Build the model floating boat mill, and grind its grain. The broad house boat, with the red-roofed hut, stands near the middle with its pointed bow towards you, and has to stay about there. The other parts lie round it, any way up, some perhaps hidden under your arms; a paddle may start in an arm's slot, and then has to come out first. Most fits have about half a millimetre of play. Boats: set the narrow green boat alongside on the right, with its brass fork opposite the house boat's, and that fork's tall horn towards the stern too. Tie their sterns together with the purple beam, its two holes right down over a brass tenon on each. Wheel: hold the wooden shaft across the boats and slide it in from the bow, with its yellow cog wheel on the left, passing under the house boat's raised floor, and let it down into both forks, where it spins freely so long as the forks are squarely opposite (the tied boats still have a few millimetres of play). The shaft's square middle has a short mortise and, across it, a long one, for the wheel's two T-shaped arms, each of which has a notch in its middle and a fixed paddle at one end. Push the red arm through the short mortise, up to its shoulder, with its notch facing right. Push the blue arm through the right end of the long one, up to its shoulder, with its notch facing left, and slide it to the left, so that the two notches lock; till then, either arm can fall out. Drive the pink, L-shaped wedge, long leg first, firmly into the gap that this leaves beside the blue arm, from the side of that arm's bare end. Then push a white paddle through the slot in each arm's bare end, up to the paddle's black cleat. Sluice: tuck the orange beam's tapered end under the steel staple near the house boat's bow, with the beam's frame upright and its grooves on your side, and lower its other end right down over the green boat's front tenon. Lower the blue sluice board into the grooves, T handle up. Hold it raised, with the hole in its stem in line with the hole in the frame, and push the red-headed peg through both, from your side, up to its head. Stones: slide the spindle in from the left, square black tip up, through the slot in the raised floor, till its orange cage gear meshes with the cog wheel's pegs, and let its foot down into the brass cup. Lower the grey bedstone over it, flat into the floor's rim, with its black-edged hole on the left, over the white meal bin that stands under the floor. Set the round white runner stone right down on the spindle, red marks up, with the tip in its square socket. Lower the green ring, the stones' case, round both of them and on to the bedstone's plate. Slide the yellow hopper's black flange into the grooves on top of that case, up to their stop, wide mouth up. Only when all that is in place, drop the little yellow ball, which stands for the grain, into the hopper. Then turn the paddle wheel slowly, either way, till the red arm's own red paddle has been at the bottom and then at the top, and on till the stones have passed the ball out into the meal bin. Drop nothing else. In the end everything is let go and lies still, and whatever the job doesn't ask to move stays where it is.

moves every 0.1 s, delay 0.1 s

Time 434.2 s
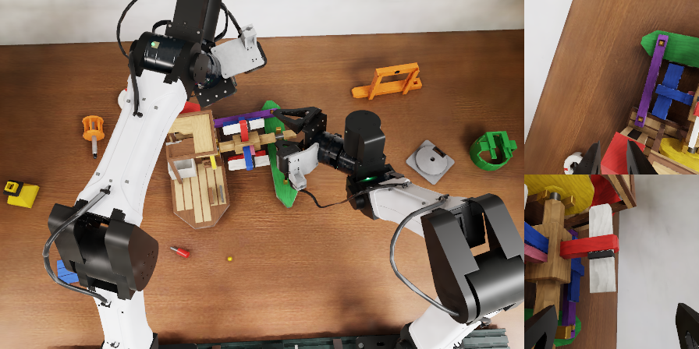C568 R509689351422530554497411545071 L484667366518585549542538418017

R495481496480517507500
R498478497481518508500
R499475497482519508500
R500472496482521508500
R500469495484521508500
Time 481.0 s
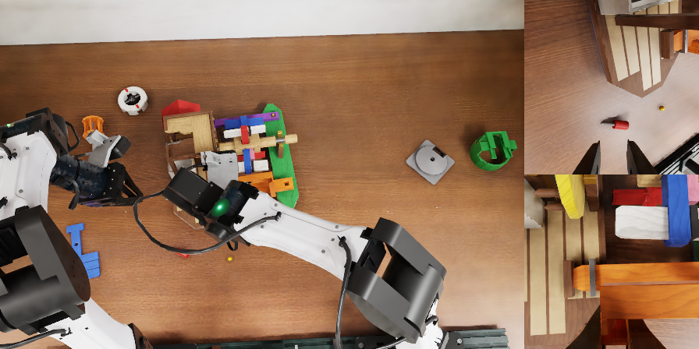C568 R487706321501587549599493510011 L443700317554584499584446494017

R501502501496499501500
R502502500497499501500
R502502500
R502502500
R502502500
R502502500
R502502500
R502502500
R502502500
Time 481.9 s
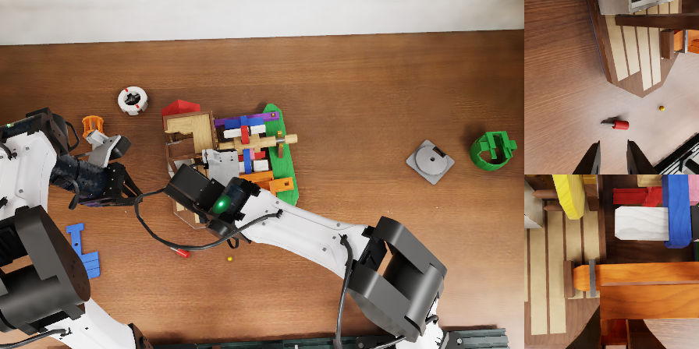C568 R487706321500588548599494510011 L443700317554584499584446494017

R502502500
R502505498497499500500
R502507497496500500500
R501510496495500500500
R501513495495501501500
R501513494495501501500
R501513494495501501500
R501513494495501501500
R501513494495501501500
R501513494495501501500
R501513494495501501500
R501513494495501501500
R501513494495501501500
R501513494495501501500
R501513494495501501500
R501513494495501501500
R503509498496500504500
R504505502497499508500
R504505501497499508500
R503505500497499505500
R502505499498499503508
R502505499
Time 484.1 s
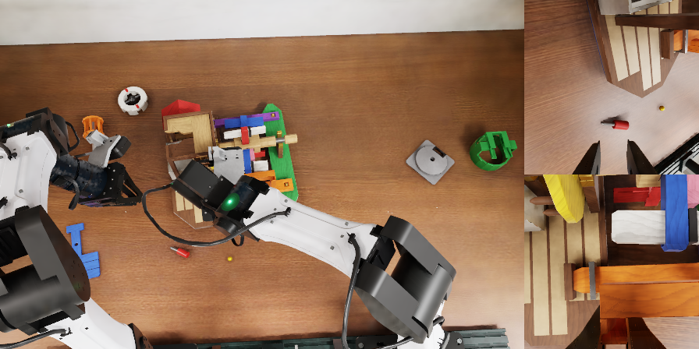C568 R488706322495588546599500510011 L443700317554584499584446494017

R502505498
R502505498
R502505499
R502505498
R494496497501498502500
R485488496504498502500
R486488497504498502522
R487488498503498503522
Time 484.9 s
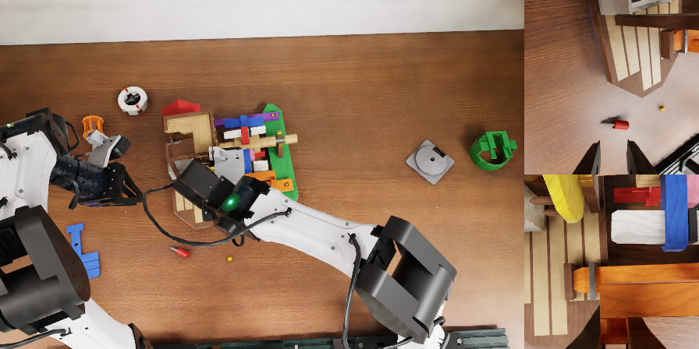C568 R487706321495588547599500511021 L443700317554584499584446494017

R490489499503499502511
R495491502503500502500
R495491503503500502500
R496491503503500501500
R498492503
R501493503501501501500
R504494503
R505495503
R504494503
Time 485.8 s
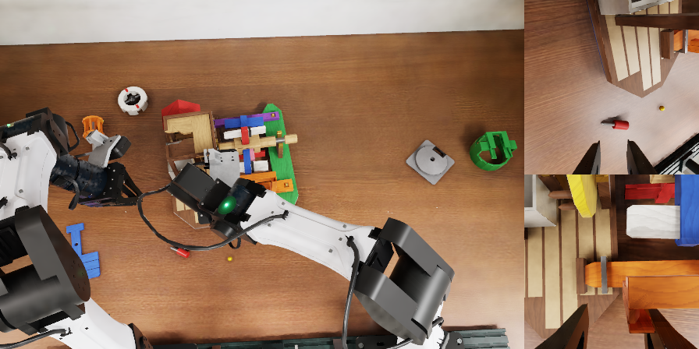C568 R485706320493589546599501512032 L443700317554584499584446494017

R503494502
R503494502
R503494502
R503494502
R503494502
R503495502
R503495502
R503495501
R503494501
R503494501
R503494502
R503494502
R503494501
R502494501
R502494501
R502494501
R502494501
R502494501
R502494501
R502494501
R502494501
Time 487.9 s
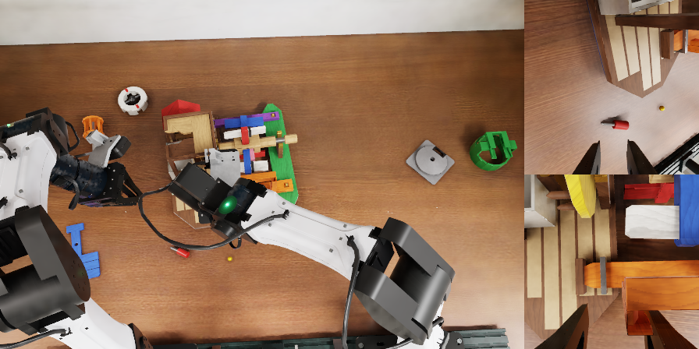C568 R486706320493588546599502512032 L443700317554584499584446494017

R502495502
R502498501
R502500501
R502501501
hold
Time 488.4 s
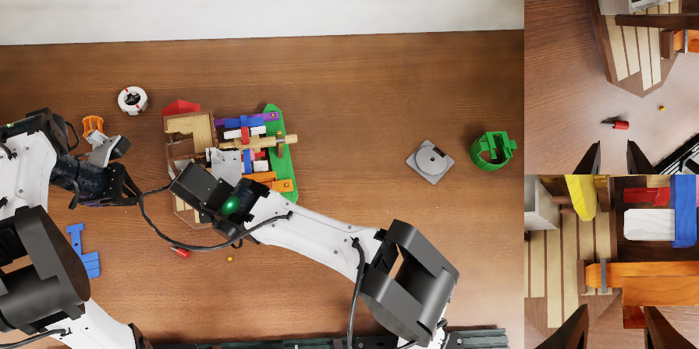C568 R486704320492588547599503511032 L443700317554584499584446494017

hold
R503494498500501499500 L487504493500498505500
R505487495 L475507485500495510500
R506483494 L469508480500494513500
R504477496501501502500 L466505476500494516500
R503476497 L464504475500494518500
R502478497500501503500 L467504475499494517500
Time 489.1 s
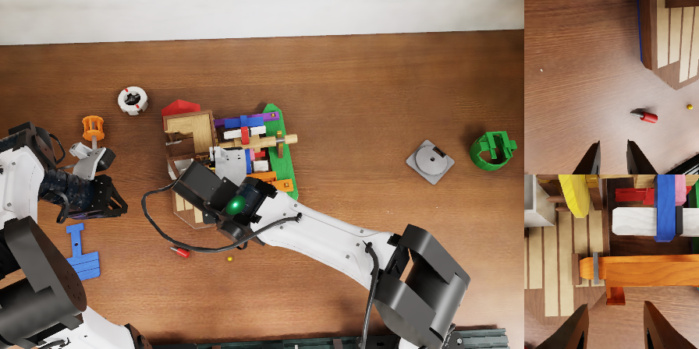C568 R488700319493588546599502511032 L434703311544590502590456501017

R499475502500499507500 L466505472498494517540
R496471508500497511500 L466505470498493518540
R496472509499496511500 L469504472498494517540
R495470512500493513500 L469503471497493517538
R494468513501489514500 L468504468496493518526
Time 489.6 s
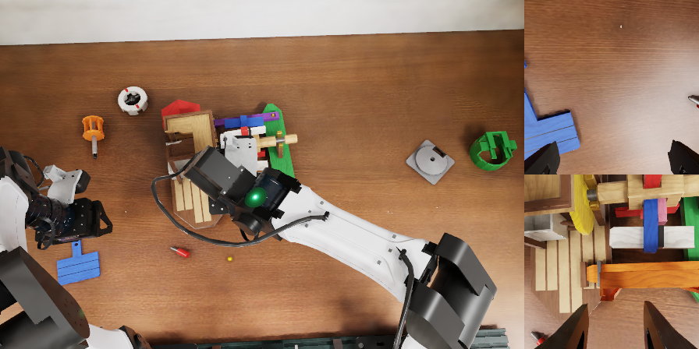C568 R490691321485587547599511511032 L421706301526597504596474511078

R495471511501489513500 L472504471496493516508
R497469509502487512500 L475505472496494515500
R498470508503486513500 L476507473496494514500
R498477506502487510500 L481506476496495511500
R500474505504487510500 L487510482497497509500
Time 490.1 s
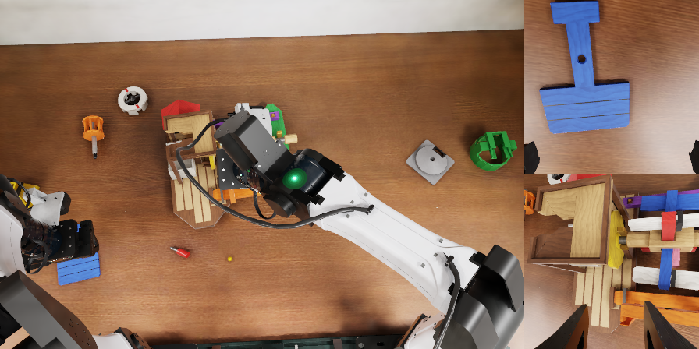C568 R491675329461578550592531523032 L410710290507600501597493522094

R500471505506485510500 L491515488498498507500
R500474503505487509500 L495514490498499505500
R502471502507486509500 L497507492498499503500
R502469501509486509500 L498502494498500502500
R503474501508487507500 L498500496
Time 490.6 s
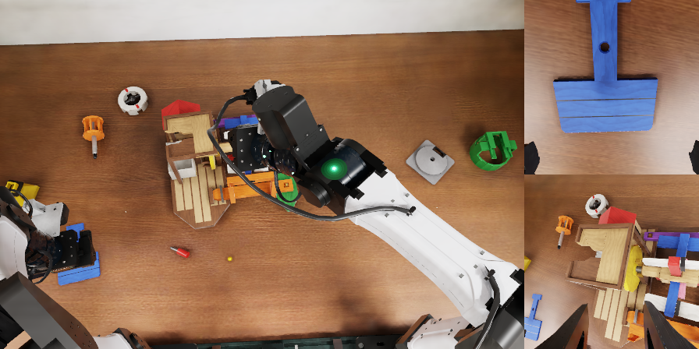C568 R493663333447567552585540535032 L409714288503600501597497523094

R504471499510487507500 L498500496
R505469499511486507500 L498500496
R504475498510488505500 L498500497
R505472497512487505500 L498500497
R506470495513486505500 L498500497
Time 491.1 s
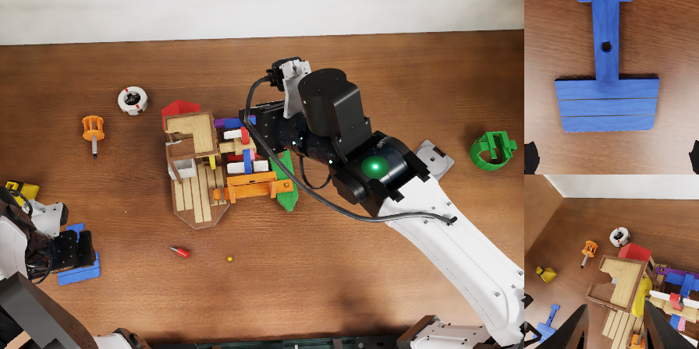C568 R497649335435551555576542550032 L408714288503600501597497523094

R506476495511488504500 L498500497
R506475493512488504500 L498500497
R505478492512489503500 L499501497
R505479493512489502500 L500500498
R501487493508491501500
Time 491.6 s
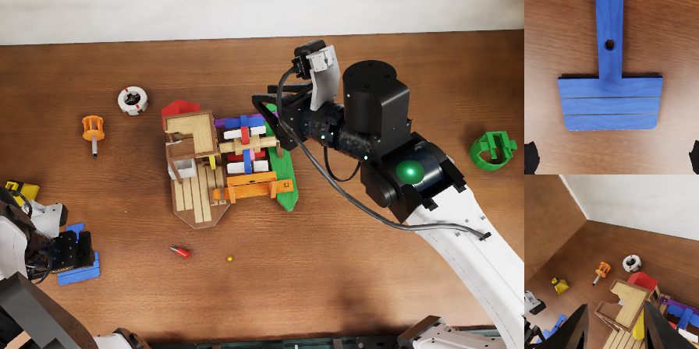C568 R503635335425535557567536565032 L408714288502600500597498523094

R500491494507492500500
R500493494506493500500
R501492495506493500500
R501493495505494500500
R500494496505494500500
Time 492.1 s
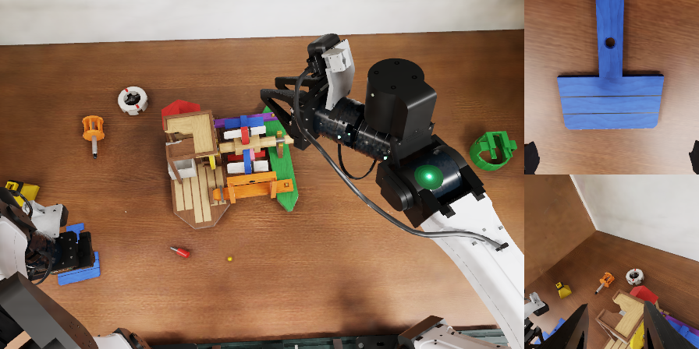C568 R505629334422528556563531572032 L408714287502600499597498523094

R499495496505495500500
R499496497504495500500
R500497497504495500500
R499498498503495500500
R498501497501496500500
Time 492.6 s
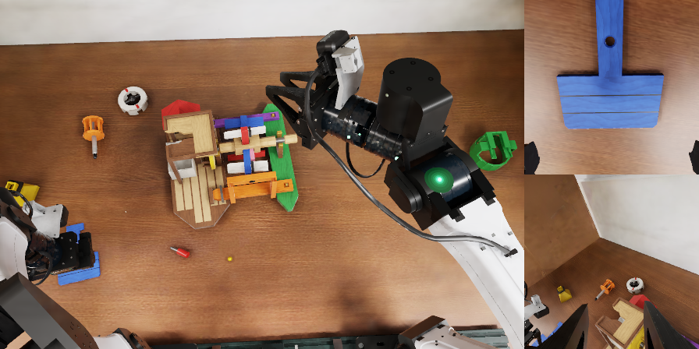C568 R506626333421524556561527575032 L408714287502600499597498523094

R496503498500496500500
R496504499500497499500
R496504499500497499500
R496504500
R496504500
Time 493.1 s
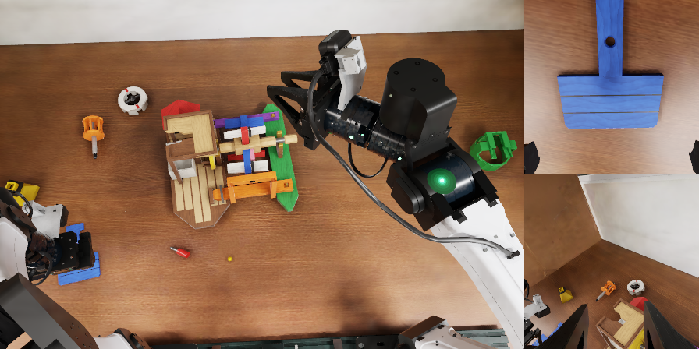C568 R506625333420523555560526576032 L408714287502600500597499523094

R496504500
R496504500
R496504500
R497504500
R497504501
R498504501
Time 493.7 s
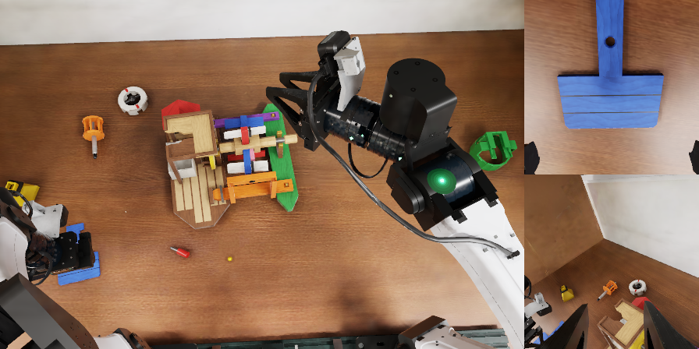C568 R506625332419523554558526577032 L408714287502600500597499523094

R498504502
R498504502
R498505502
R499504502
R498504502
R498505502
R499504502
R499505503
R498505502
R499505503
R499505503
R499504502
R498505503
R498505503 L500508500
R499505503 L500515500
R499505503 L502514498
R498505503 L503515497499499499500
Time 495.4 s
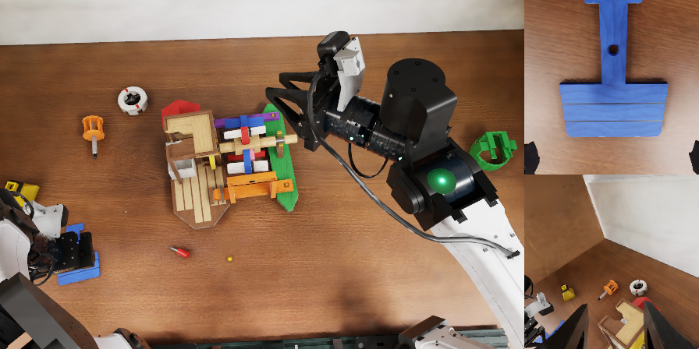C568 R506625332419523553558526577032 L408716288500600502597500523094

R498504502 L502517497
R499505503 L502518496
R498504503 L503515496497500498500
R498505502 L503514496497500498500
R498504503 L502513496497499498500
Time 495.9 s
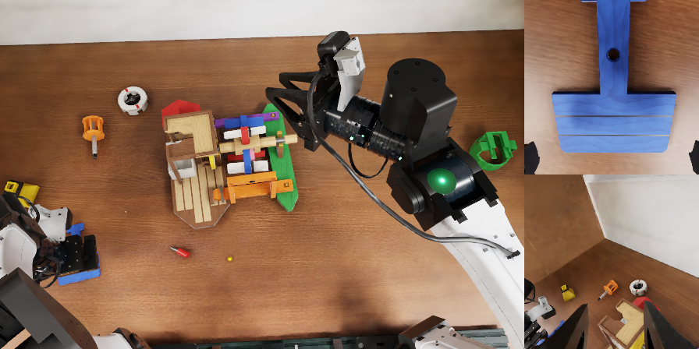C568 R506625332419523553558526577032 L408720288498600503597501524094

R499505503 L502514496497499498500
R498504503 L502515496497500497500
R498505502 L502513497497500497500
R499504503 L503510497497500498500
R499505503 L502508497498499498500
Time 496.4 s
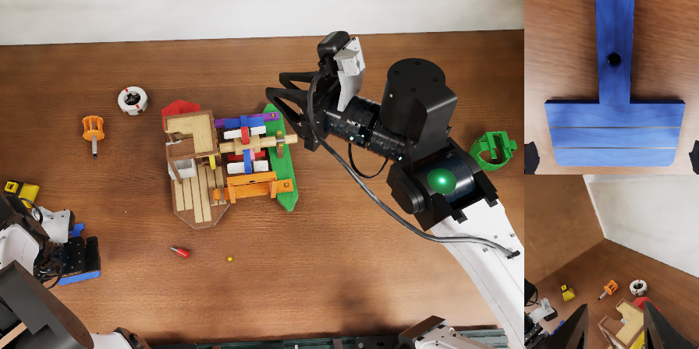C568 R506625332419523553558526577032 L407723288499600502597501524094

R498504502 L502506496498499498500
R498505503 L502506497498500498500
R498504503 L502506497498500498500
R498505503 L502505497498499498500
R498504503 L502505497498500498500
R498505503 L502505497498500498500
R499505503 L502505497498499498500
R498505503 L502505497498499498500
R499504503 L502505497498499498500
R499504503 L502505497498500498500
R498505502 L502505497498500498500
R498504503 L502505497
R498505503 L502505497
R498504503 L502505497
R499505503 L502504498
R499505503 L501504498
R498504503 L501504498
R498504502 L501504498
R499505503 L501504498
R498504503 L501504498
R498504503 L501503499
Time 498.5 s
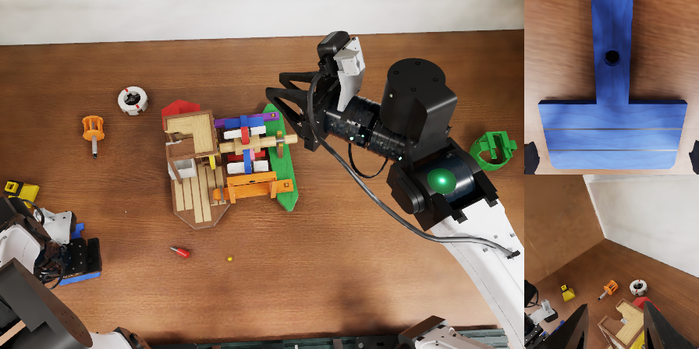C568 R506625332418523553558526577032 L408725287500600501597500524094

R499504503
R498504502
R498505502
R498504503
R499505503 L499503500
R498504503 L499505500
R498505503 L500504500
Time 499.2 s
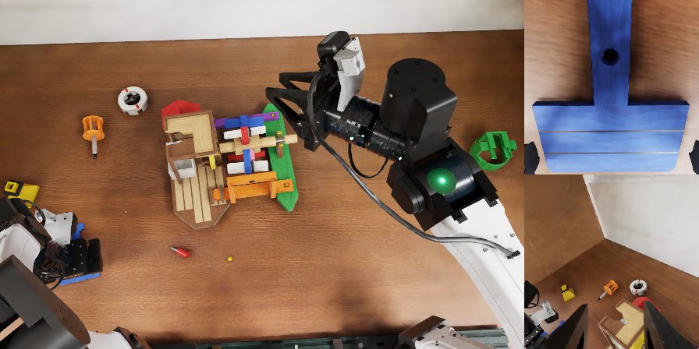C568 R506625332418523553558526577032 L408725287500600501597500524094

R499505503 L501502498
R498505503 L501501498499499500460
R498505503 L500501499500499500460
R499505503 L501501499500500500460
R499505502 L501501499500500499460
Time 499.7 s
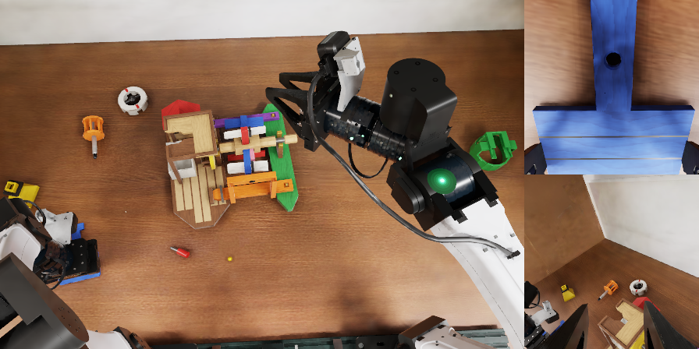C568 R506625332418523553558526577032 L408726287500600501597500524083

R498505503 L501501499500500499460
R498505503
R498505503
R499505503
R498505503
R498504502
R499504502
R499504503
R499504503
R498505502
R499504502
R498505503
R498504503
R499504502
R499504503
R498504502
R498504502
R499505503
R499504503
R498504502
R498504503
R499504502
R499504503
R498504503
R498504502
R499504502
R493505505 L500490500
R488506508 L500479501
R484508512 L499469503
R481506512 L495461509504500503490
R485501508 L491455522511502507490
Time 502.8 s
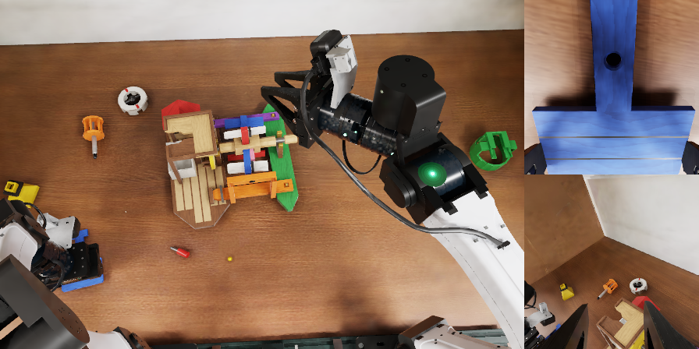C568 R504628334418524552557526578032 L411723284506600495597496524083

R491496505 L493453530514503508490
R496491503 L501454536518506507490
R496490502 L509456542521508506490
R496490502 L510462538519507504490
R496490502 L513461538519508503490
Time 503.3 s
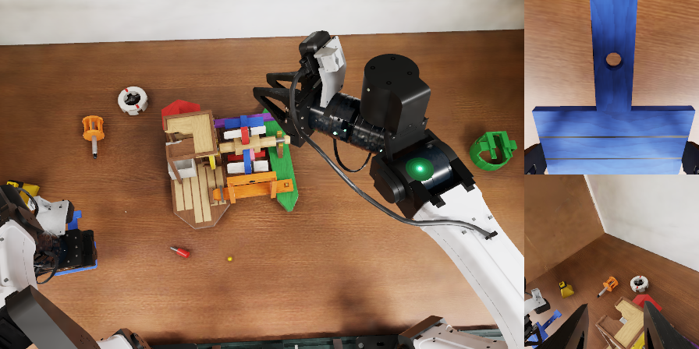C568 R502630335418525552557527577032 L412710292500600509599498517083

R496490502 L516459538520509503490
R496490502 L516459536520508503490
R496490502 L519456536522509503490
R496491502 L522454537523509502490
R498495502 L521455534521509502490
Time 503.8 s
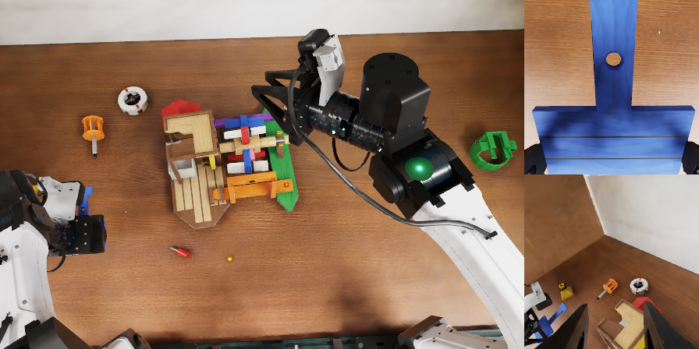C568 R501629335418524552558526578032 L418703300501597523600498507083

R499498501 L523453532521509501490
L526451531522510500490
L525452528521509500490
L527450526522510500490
L530448524523511499490
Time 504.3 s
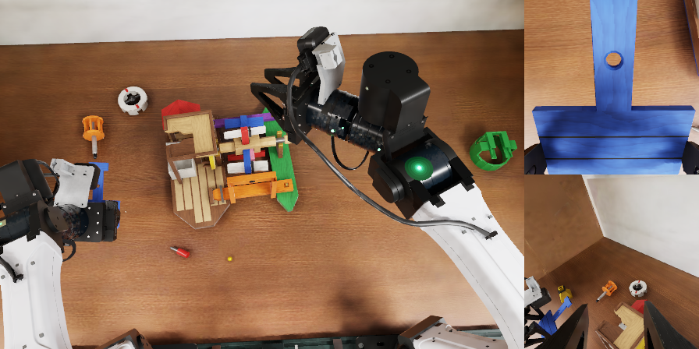C568 R501628336419524553558525577032 L427693307504592540600498494083

L529450521521511499490
L532448520521512498490
L534447519522512498490
L531450517521511498490
L532450520521512498490
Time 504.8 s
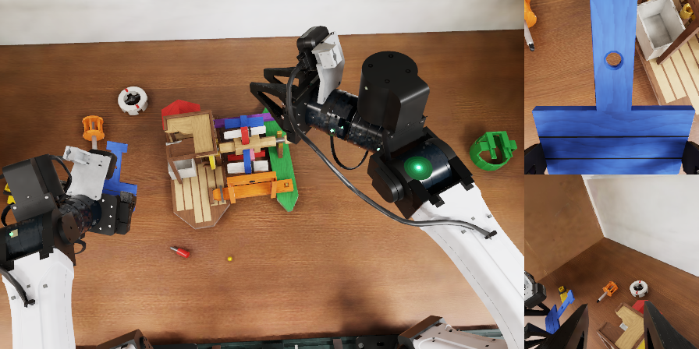C568 R501628336419524553558526577032 L437682313512583555598499480083

L533451525522513498490
L528457521519511498490
L529458523519512498490
L531457527521513499490
L530461524518512499490
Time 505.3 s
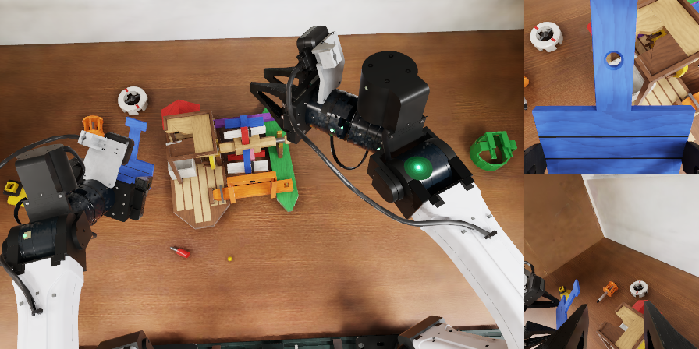C568 R501628336419524553558526577032 L446673322521570568594504467083

L532465522516512498490
L534464524517513498490
L532465521516512497490
L535465518516512497490
L539462518518513497490
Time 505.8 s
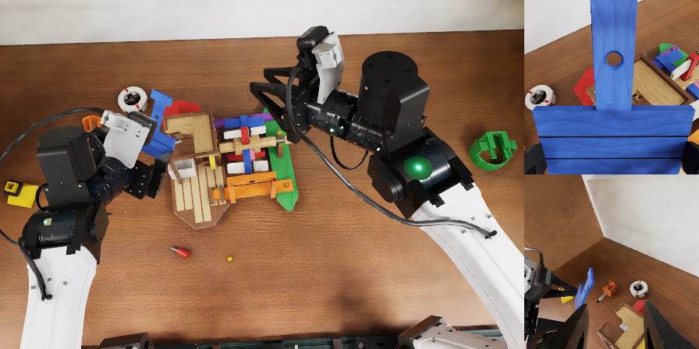C568 R501628336419524553558526577032 L456666333532555577588513454083

L536465514515512497490
L536469510513513496490
L536468509514513496490
L537466508515513496490
L528473503510510496490
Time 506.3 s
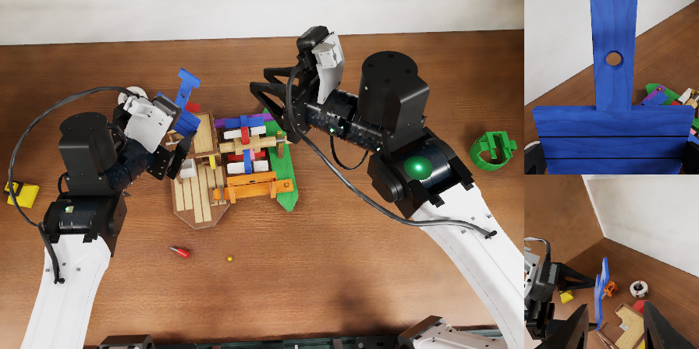C568 R501628336419524553558526577032 L467659340543542580582520446083

L525476500508508496490
L524475500509508497490
L525474499509508497490
L522477498508507497490
L519478498507507497490
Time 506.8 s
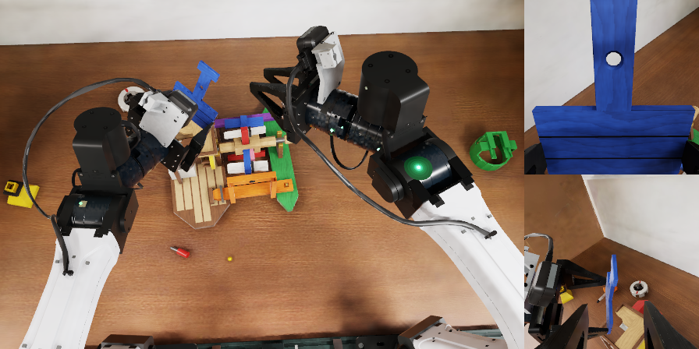C568 R501628336419524553558526577032 L475655342550534580577524441083

L518478497507506497490
L518479497506506497490
L518479497507506497490
L517479497506506497490
L514481496505505497490
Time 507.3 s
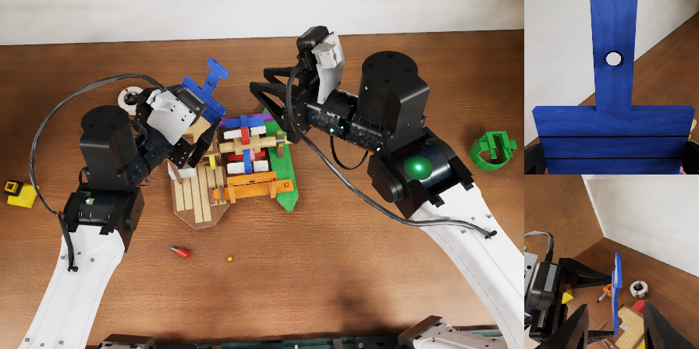C568 R501628336419524553558526577032 L478653343553531579575526440083

L512482496504504497490
L511482496504504497490
L510482496504504497490
L510482496504504498490
L510481495504503498490
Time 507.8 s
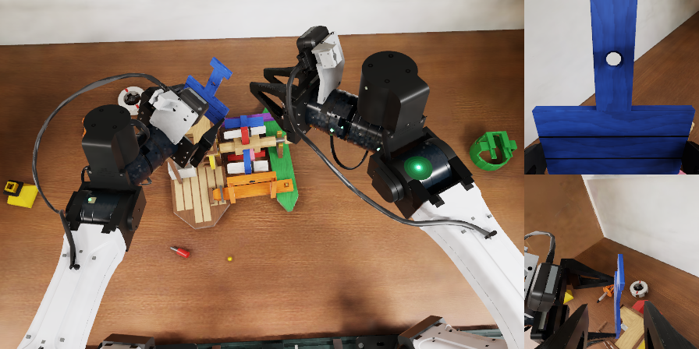C568 R501628336419524553558526577032 L479653343554530579575526439083

L509481496505503498490
L509481496505503498490
L509482496504503498490
L509482496504503498490
L509482496504503498490
L509482496504503498490
L509482496504503498490
L509482496504503498490
L507482496504502498490
L504483497504502498490
L502484498504501498490
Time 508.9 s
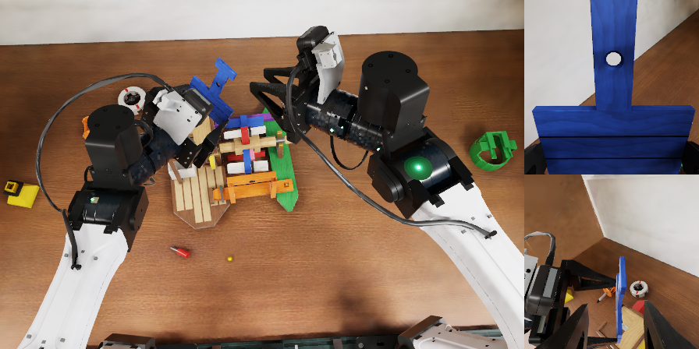C568 R501628336419524553558526577032 L481653342556530577574525437083

L501484498504501499490
L501485498504500499490
L501485498504500499490
L500486498504500499490
L500486498504500499490
L500486498504500499490
L500486498504500499490
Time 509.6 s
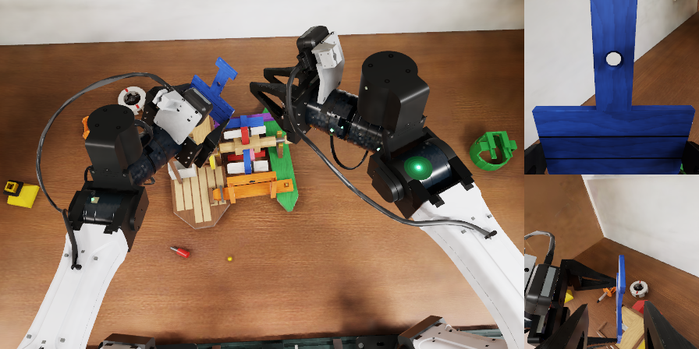C568 R501628336419524553558526577032 L481652342556529577574525437083

L500487498503500500490
L500487498503500500490
L500490499
L500493499502500500490
L500494499
L500494499
L500494499
L500494499
L500494499
L500494499
L500495499
L500495499
L500495499
L500495499
L500495500
L500495500
L500495500
L500495500
L500495500
L500496500
L500496499
L500497499
L500498500
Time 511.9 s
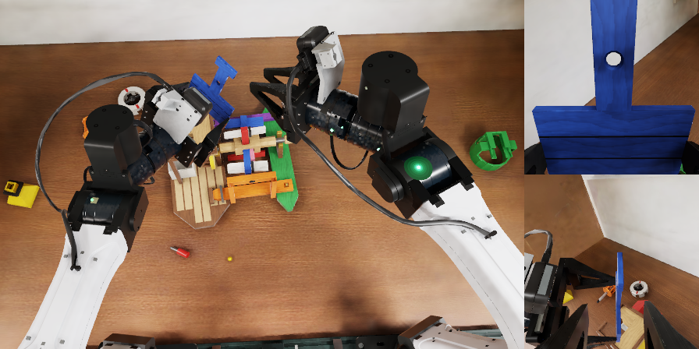C568 R501628336419524553558526577032 L481651342556528578574525437083

hold
L500495500
L501492499502500500490
L500493499
L500497498
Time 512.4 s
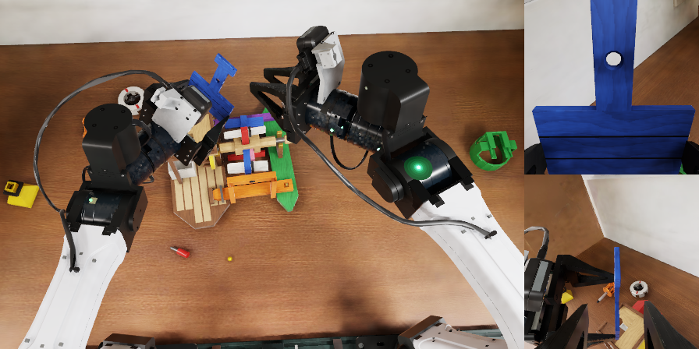C568 R501628336419524553558526577032 L481649342557526578574526438083

hold
hold
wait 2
R493501505
R486503509500499500500
R487503508
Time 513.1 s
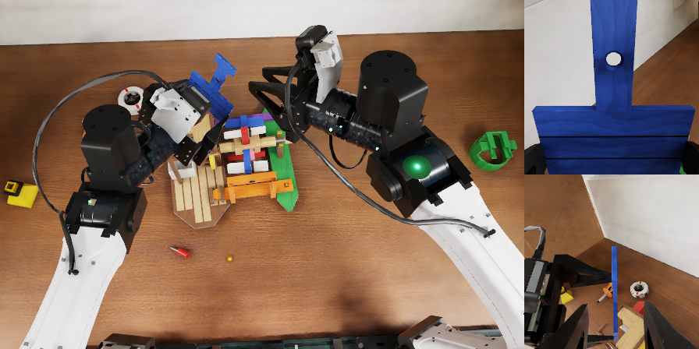C568 R498628337418523552557526578032 L481649342557526578574527438083

R489504508
R490501508
R490499508
R491501507
R493501507
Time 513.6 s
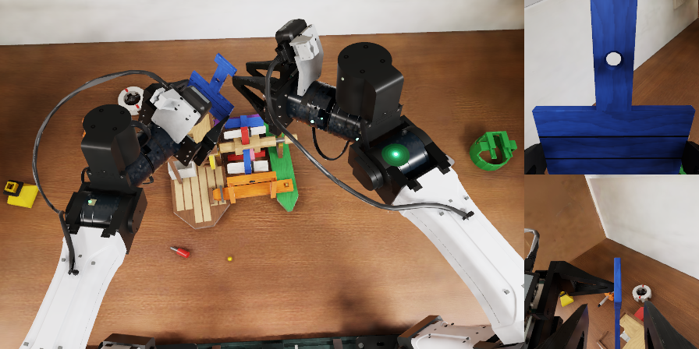C568 R494629339418524552557526578032 L481649342557526578574527438083

R493500506
R493500506
R493501506
R495501506
R498501504
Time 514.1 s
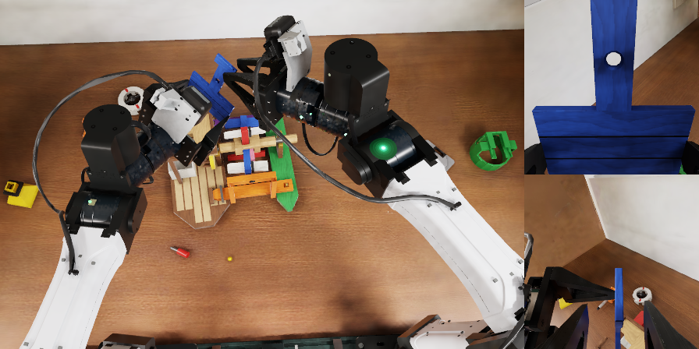C568 R491630341418524552557525578032 L481649342557526578574526438083

R499500502
hold
hold
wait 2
R498500503
R496501505499500500500
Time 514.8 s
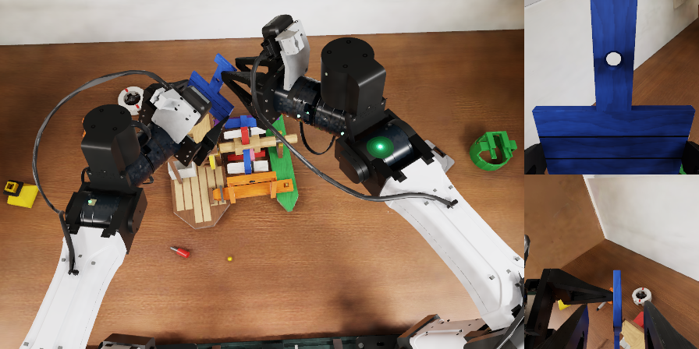C568 R490630342418524552557526578032 L481649342557526578574526438083

R496502504
R498502502
hold
R500500500500499500467
R500501500500499500467
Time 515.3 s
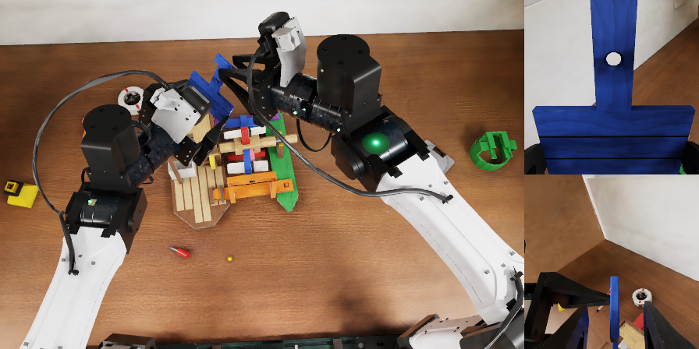C568 R489630343418524552557526578010 L481649342557526578574526438083

R500501500500499500490
hold
hold
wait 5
L500500500500501500514
L500500500500501500513
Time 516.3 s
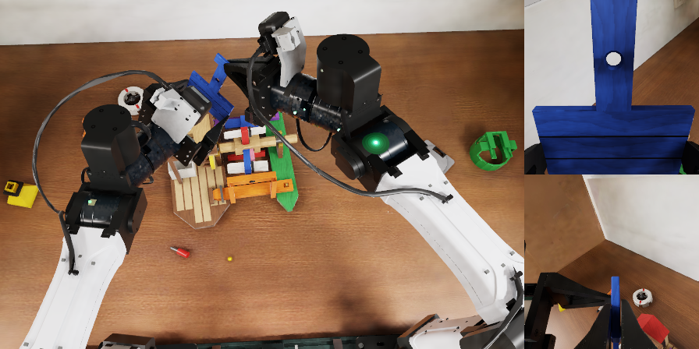C568 R489630343418524552557526578005 L481649342556526578574527438083

L501500500500501500511
hold
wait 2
L495498493
L490495486
L491494487
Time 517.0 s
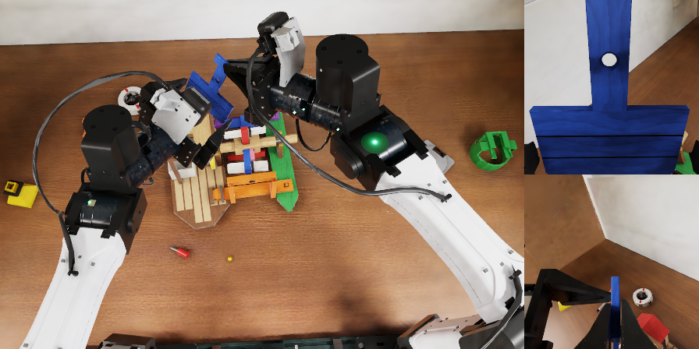C568 R489631343418524552557526578005 L481649340557527578573526437094

L490495487
L489502487
L488504487
L492506490
L494509492
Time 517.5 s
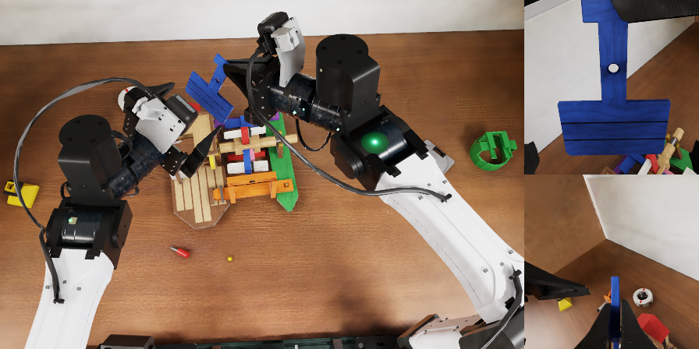C568 R489631343418524552557526578005 L477643335557524579573528438094

L494513493497500500500
L492513492496499500500
L492513491496499500500
L492513492497500500500
L492514493497500500500
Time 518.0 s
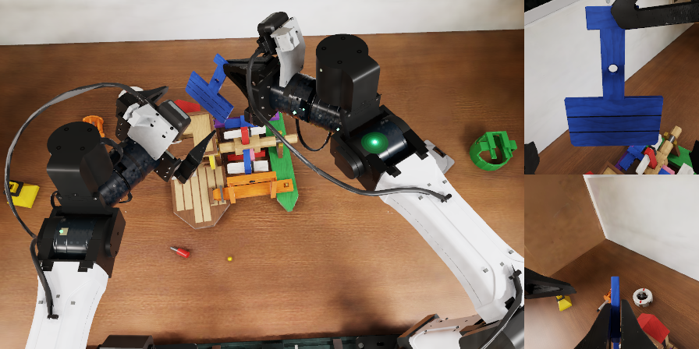C568 R489631343418524552557526578005 L476641332557523579574528438094

L495516495496500500500
L497517497496500500500
L497517498496500500500
L497517499496500501500
L497517499496500501500
